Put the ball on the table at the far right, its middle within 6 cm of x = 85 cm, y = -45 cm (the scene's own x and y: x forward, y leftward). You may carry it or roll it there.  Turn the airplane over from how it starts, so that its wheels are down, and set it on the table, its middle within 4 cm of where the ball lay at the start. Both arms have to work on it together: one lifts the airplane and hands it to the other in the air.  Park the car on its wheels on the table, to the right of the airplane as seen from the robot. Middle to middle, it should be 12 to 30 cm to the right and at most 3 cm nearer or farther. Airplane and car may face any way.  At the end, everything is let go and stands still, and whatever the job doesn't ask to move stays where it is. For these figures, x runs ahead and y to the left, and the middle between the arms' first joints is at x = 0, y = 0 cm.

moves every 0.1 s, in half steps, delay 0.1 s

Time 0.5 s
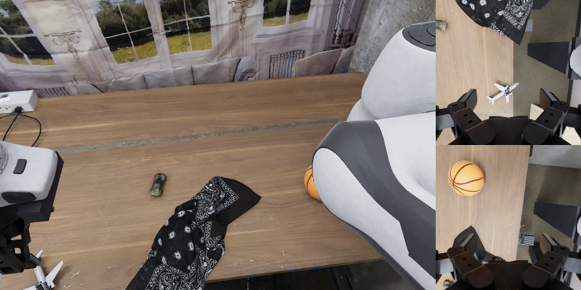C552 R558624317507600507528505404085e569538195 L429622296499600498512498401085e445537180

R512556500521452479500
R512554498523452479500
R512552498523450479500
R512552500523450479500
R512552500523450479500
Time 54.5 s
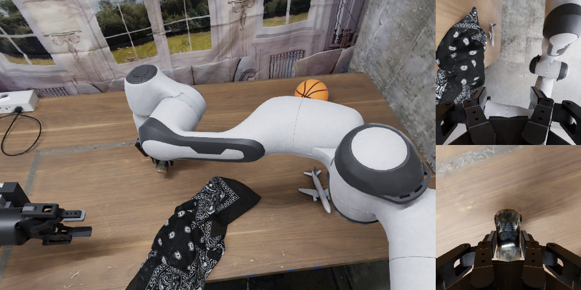C552 R465682378499600502599501485033e565602313 L434647313599512509512401509060e407543247

R586456466
R584466464494498497490
R584472464494496497490
R594474466496496497490
R577474469
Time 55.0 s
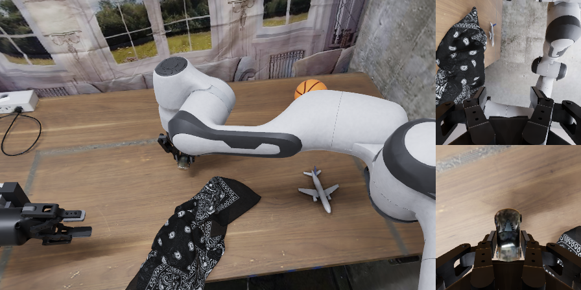C552 R481680377500600501599500485033e580598311 L434647313599512509512401509060e407543247

R581474470
R585474472
R593476472
R575476475
R579478473498496500490
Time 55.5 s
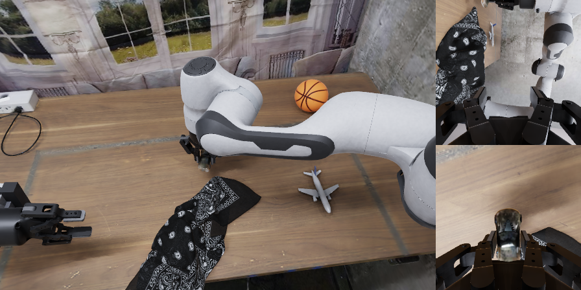C552 R496679376501600500599499485033e592596307 L434647313599512509512401509060e407543247

R581478474
R589478475
R572478476
R576480477
R579480475
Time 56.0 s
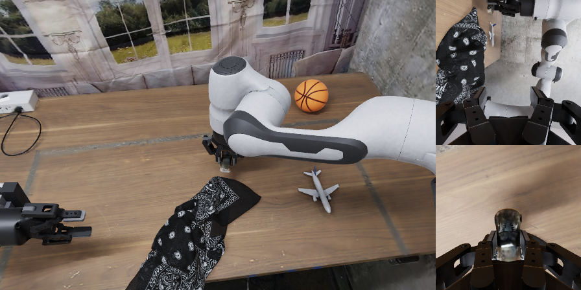C552 R511678375501600500599499486033e604595302 L434647313599512509512401509060e407543247

R589480475500496500490
R570480476
R574480477
R578482477
R588482477
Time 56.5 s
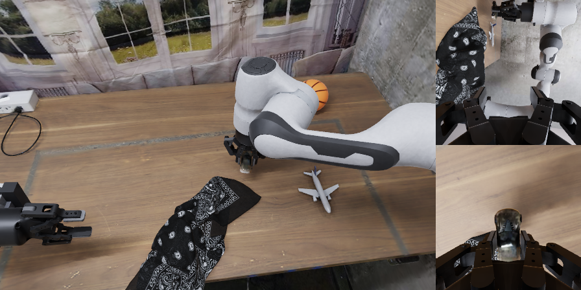C552 R525678374500600499599500487033e613594295 L434647313599512509512401509060e407543247

R570482478
R574482479502496500490
R578484477
R588484477
R572484478
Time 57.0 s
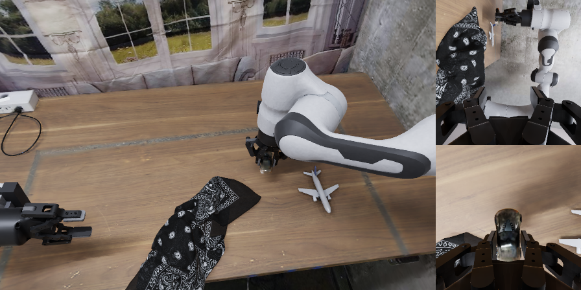C552 R542678373500600499599500488033e622593287 L434647313599512509512401509060e407543247

R574484479
R576484479500496498490
R586484481
R569484482
R574484481
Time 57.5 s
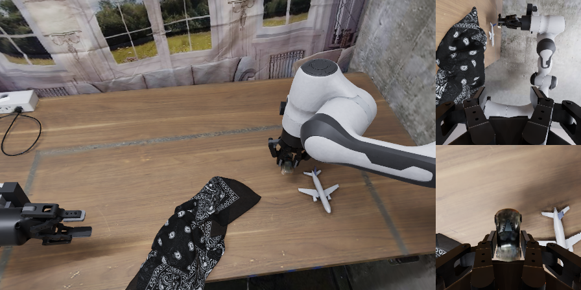C552 R555678372499600499599500489033e628593279 L434647313599512509512401509060e407543247

R578486479500496498490
R586486479
R570486478
R574486479
R576484479
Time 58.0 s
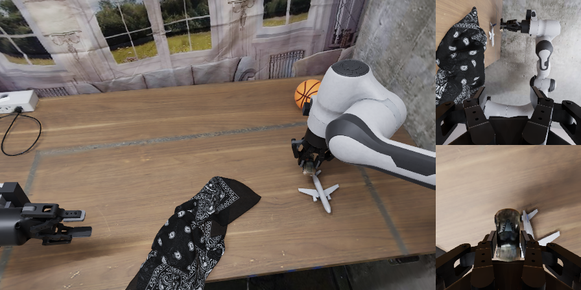C552 R570678371499600499599501489033e633593272 L434647313599512509512401509060e407543247

R584484480500496498490
R568484480
R572486480
R576486481
R584486482500496498490
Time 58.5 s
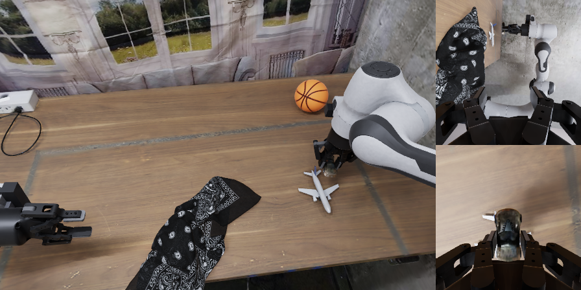C552 R586678370499600499600501490033e637593264 L434647313599512509512401509060e407543247

R567486484
R573486487
R576486489
R586486491
R570488490500496498490
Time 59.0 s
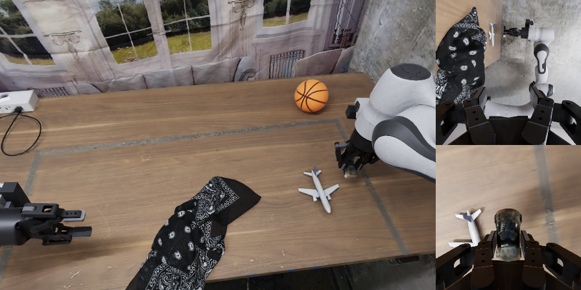C552 R599677369499600500600501491033e640593258 L434647313599512509512401509060e407543247

R574490489
R579494488
R587496489
R589514489e506496477
R585530488e507504481
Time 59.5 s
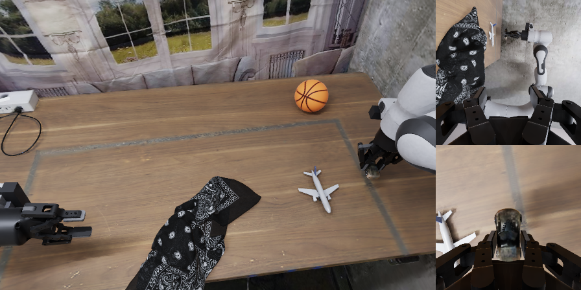C552 R615677368500600500600500492033e641593253 L434647313599512509512401509060e407543247

R558556491
R531574495
R508560499
R495556503
R491550507
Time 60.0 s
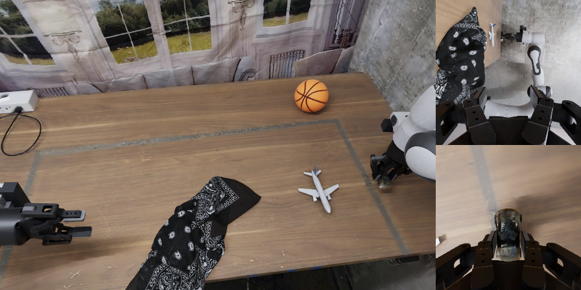C552 R623690365501600499600499493033e642597251 L434647313599513509512401509060e407543247

R495544509
R495538507
R497524508
R497510508
R499500508
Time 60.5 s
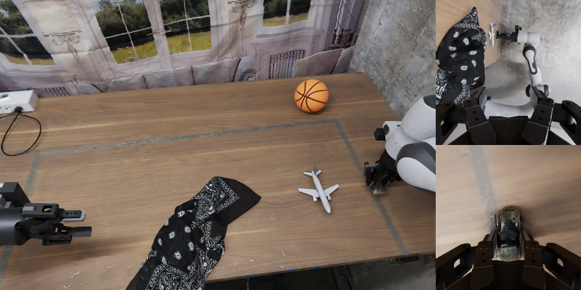C552 R622697366500600499600500494033e642600253 L434647313599513509512401509060e407543247

R499496508
R499496506
R497496506
R497496504500500500529
R497496504500500502529
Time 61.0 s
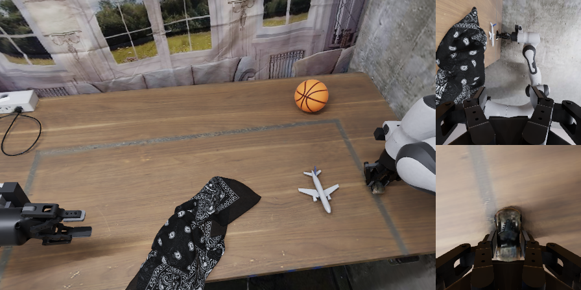C552 R622696366500600500600500493033e642600253 L434647313599513509512401509060e407543247

R498496502500500502529
R498496500500500502521
R498498498500500502512
hold
R499500496
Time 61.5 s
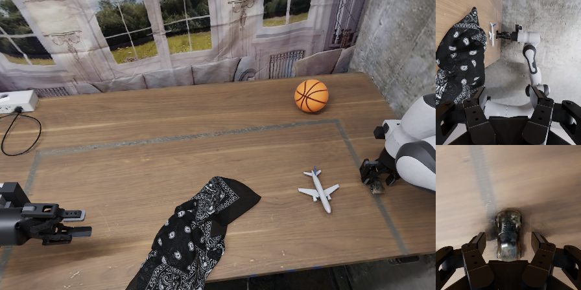C552 R622696367500600500600500493062e642600253 L434647313599513509512401509060e407543247

R499500496
R501500496
R501498496
R501498496
R501498496
R501500496
R499490496
R499482496
R499456496
R499434496
R499404494
R501386490
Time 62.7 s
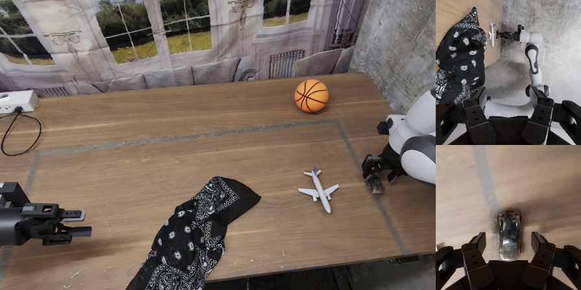C552 R622688368497600501600503493062e642598252 L434647313599513509512401509060e407543247

R502386486497498493500
R504394484497498491500
R502422484495498491500
R500446484495498491500
R500474484495498493500
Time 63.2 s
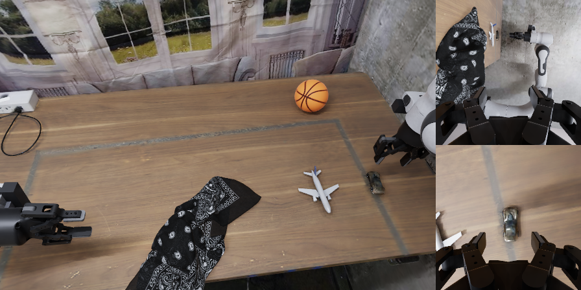C552 R622669368497600502600503492062e642592249 L434647313599513509512401509060e407543247

R498492484495498493500
R498500486495498495500
R498502486495498495500
R500502488497498495500
R500502488497498493500
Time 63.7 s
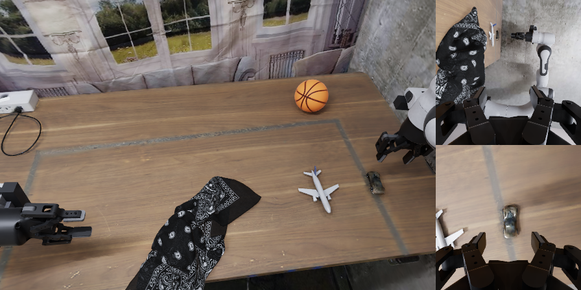C552 R622668368497600501600503493062e641590249 L434647313599513509512401509060e407543247

R500500490497498493500
R501500490497500495500
R503500494
R504500499
hold
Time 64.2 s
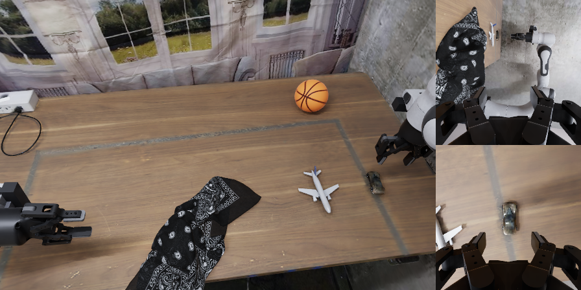C552 R622668366500600499600500494062e641588249 L434647313599513509512401509060e407543247

hold
R497502504
R497502504
R497502506
R497502506
R497500506
R497500506
R497500506
R497500506
R497500506
R497502506
R497502504
R497502504
